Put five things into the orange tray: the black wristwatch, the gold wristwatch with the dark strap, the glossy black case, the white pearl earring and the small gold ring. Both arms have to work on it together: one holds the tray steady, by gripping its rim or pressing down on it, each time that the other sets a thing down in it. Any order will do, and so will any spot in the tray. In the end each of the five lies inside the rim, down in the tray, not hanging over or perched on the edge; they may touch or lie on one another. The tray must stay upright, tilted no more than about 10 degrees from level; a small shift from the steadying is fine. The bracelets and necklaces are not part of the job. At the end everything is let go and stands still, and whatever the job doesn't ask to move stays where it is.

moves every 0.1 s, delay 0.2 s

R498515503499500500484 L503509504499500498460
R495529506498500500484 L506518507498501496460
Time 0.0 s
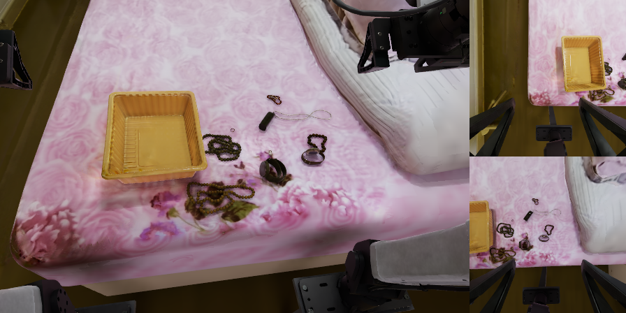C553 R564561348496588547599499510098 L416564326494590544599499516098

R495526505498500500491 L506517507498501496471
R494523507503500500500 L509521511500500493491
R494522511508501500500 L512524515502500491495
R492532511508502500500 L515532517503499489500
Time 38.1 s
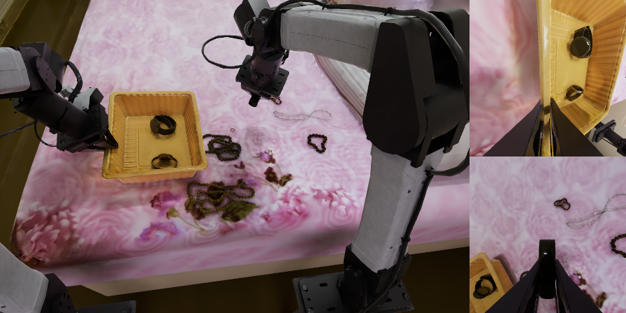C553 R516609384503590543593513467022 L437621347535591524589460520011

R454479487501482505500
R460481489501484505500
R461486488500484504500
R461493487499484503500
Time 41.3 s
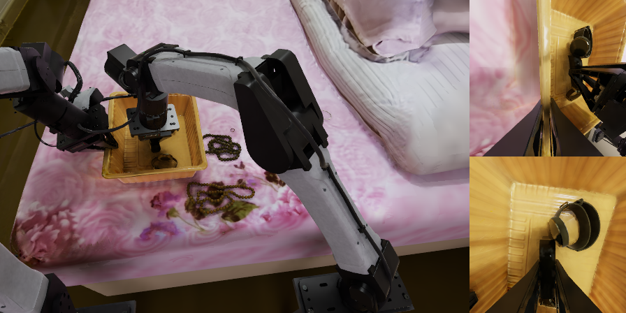C553 R454629360481596519593511535022 L437621347535591524589460520011

R490508496498496501500
R491504496499496501516
R492503496499496502516
R493503496499496502510
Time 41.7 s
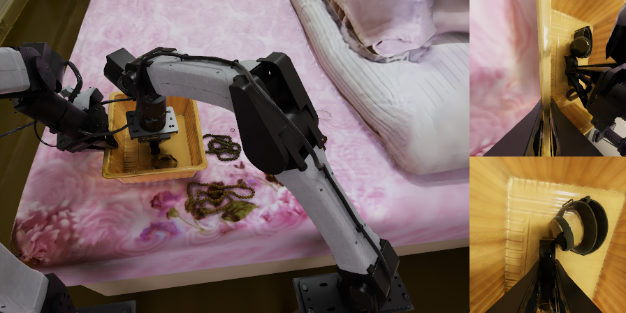C553 R454631360482597519593511536025 L437621347535591524589460520011

R493502496499496502500
R493502496499496502500
R494502497499497501500
R495502497
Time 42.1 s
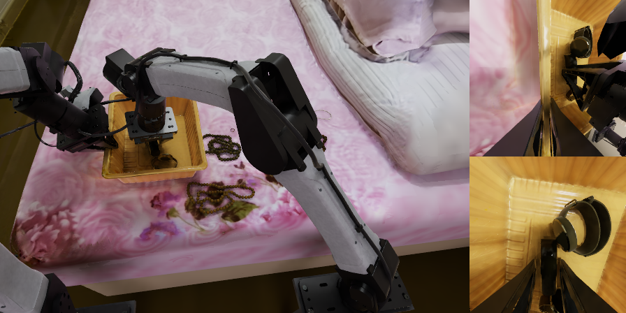C553 R453631360481597518592511537037 L437621347535591524589460520011

R497502499
R498499500
R498497501
R499497502
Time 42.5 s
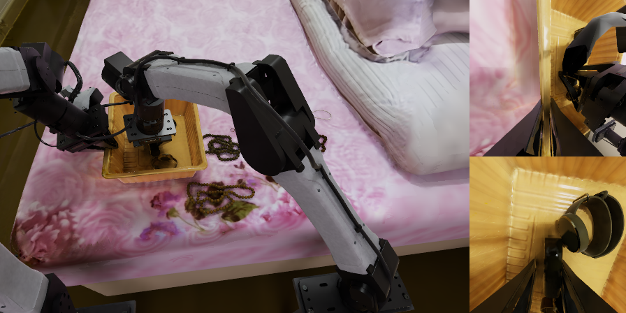C553 R452633359481597517592511539037 L437621347535591524589460520011

R499498502
hold
hold
R502501499
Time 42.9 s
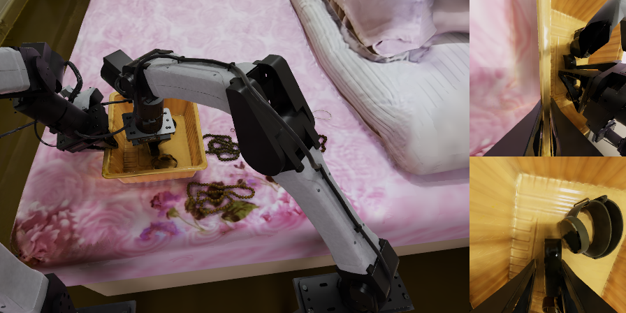C553 R451632359480596517591512539037 L437621347535591524589460520011

R502501499
R502501499
R502501499
R502501499
R502501499
R502501499
R502486499501500502500
R501471500503500504500
R508450500505501507500
R514428502507501509500
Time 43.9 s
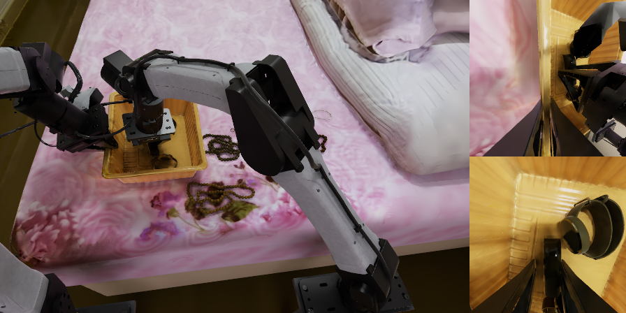C553 R452632359480597517591512539037 L437621347535591524589460520011

R530419504508503510500
R523433506507503509500
R536446507506504506500
R539466507504505503495
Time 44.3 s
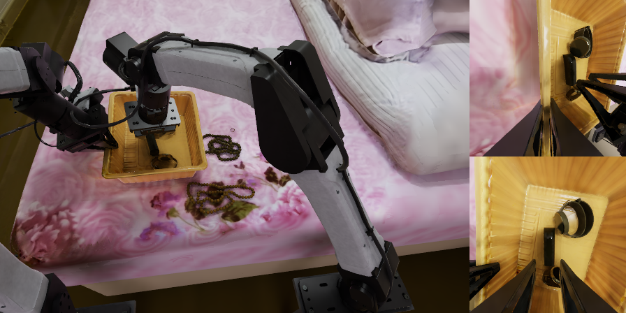C553 R456618357476595520591515538037 L437621347535591524589460520011

R547478502501505501495
R546476504502505502494
R530474506504504503500
R528476506504504503500
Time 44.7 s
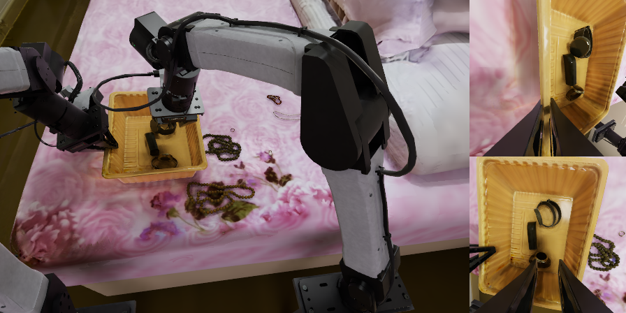C553 R470612358478595521593514533032 L437621347535591524589460520011

R532482505503504502500
R542488502502505501500
R532486504503504502500
R531484506504505503500
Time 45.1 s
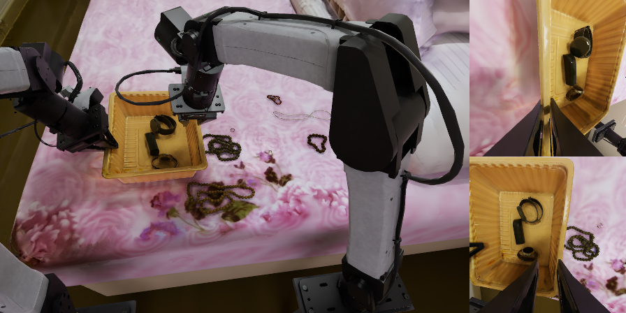C553 R480610358480596521595513528030 L437621347535591524589460520011

R531485506504505503500
R540489503503506502500
R530488505503505502500
R531488506503506502500
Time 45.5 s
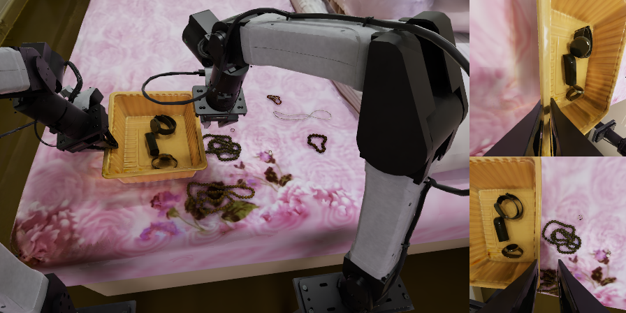C553 R492611358483596521597512522030 L437621347535591524589460520011

R532491505503506502500
R540495502502507501500
R531492504503506501500
R530492505503506501500
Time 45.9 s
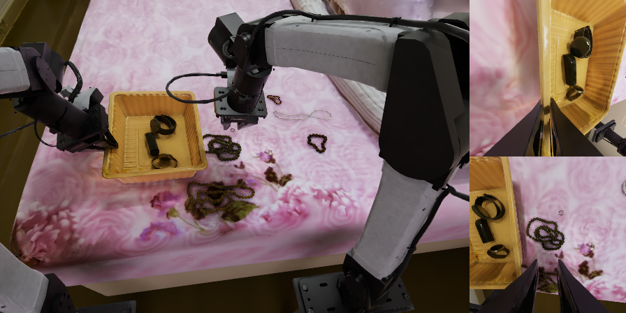C553 R503612359486597520598511515030 L437621347535591524589460520011

R531496504502507501500
R539501502501508500500
R531497504502507501500
R525501504500506500500
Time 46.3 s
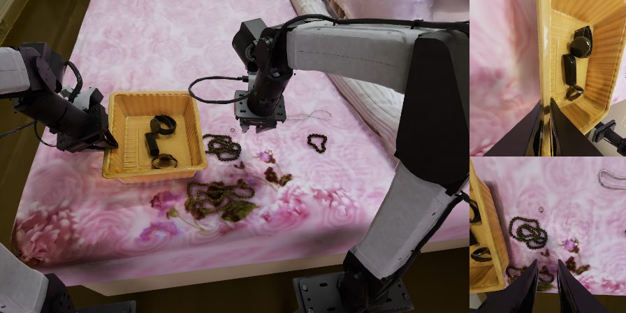C553 R514615359490598519599509506030 L437621347535591524589460520011

R520505504500505500500
R521510502498504499500
R522513502497505499500
R517510503498504499500
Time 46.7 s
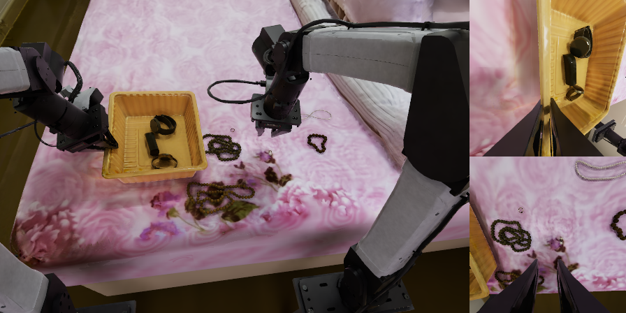C553 R523617359493598517600508498030 L437621347535591524589460520011

R509512501497502499500
R505513500497500499500
R503513500497500499500
R503511501497500499500
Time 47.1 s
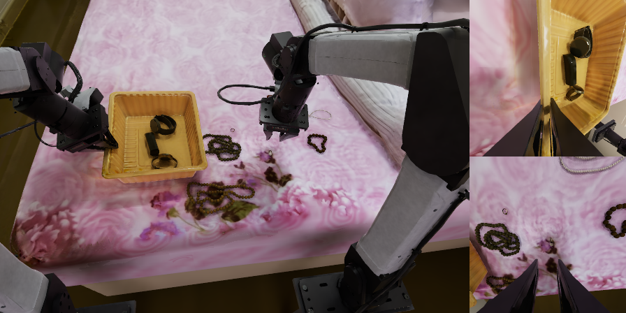C553 R527621360495599513600506494030 L437621347535591524589460520011

R503510501
R503509501498500499500
R503508502498500499500
R503506501
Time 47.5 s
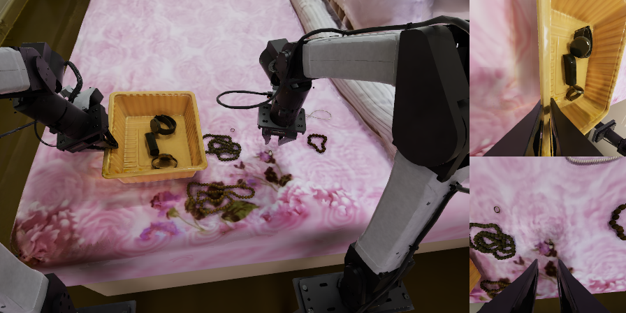C553 R527625360496599510600504494030 L437621347535591524589460520011

R503503502
R502499503
R502498503
R502499503
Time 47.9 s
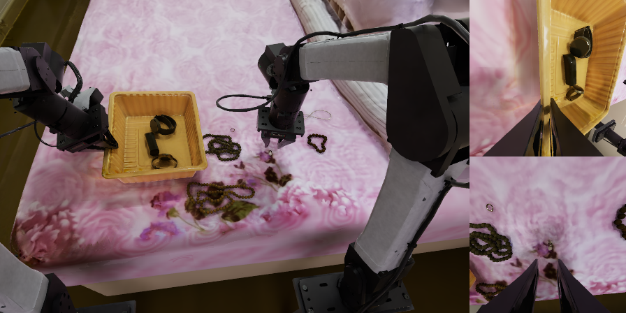C553 R528627359497600508600503494030 L437621347535591524589460520011

R503498503
R502498503
R501499503
R500499502
R499499502
hold
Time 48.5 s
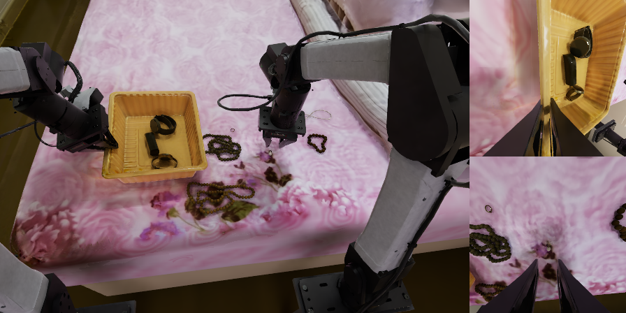C553 R528627360497600508600503494030 L437621347535591524589460520011

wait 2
R500507500498500500500
R499514499496500499500
R499518499495500498500
R499518499495500498500
R499513499496500499500
R499510500497500499500
R499509500
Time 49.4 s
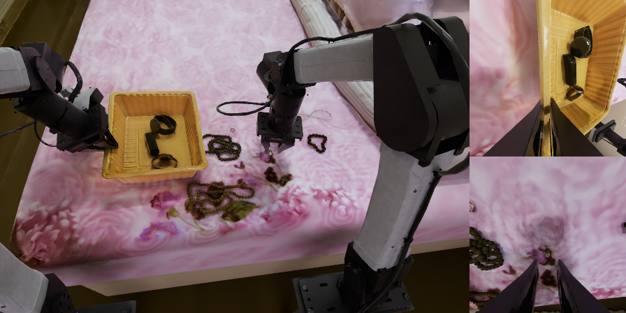C553 R528632359499600503600501494030 L437621347535591524589460520011

R499507499498500499500
R499508499497500499500
R499508499497500499500
R499508498497500499500
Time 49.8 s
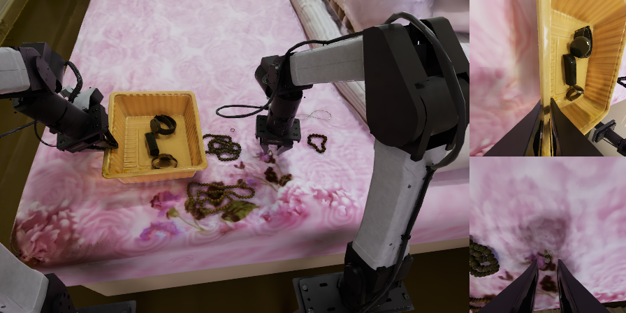C553 R528635360500600501600500494030 L437621347535591524589460520011

R500505496497500499495
R500502497498500500495
R499501498499500500494
R500501497499500500494
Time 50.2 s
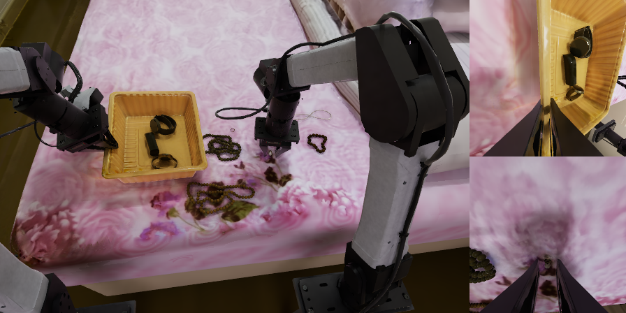C553 R528637360501600499600499494026 L437621347535591524589460520011

R500501497499500500494
R500501497499500500494
R500501497499500500494
R500501497499500500494
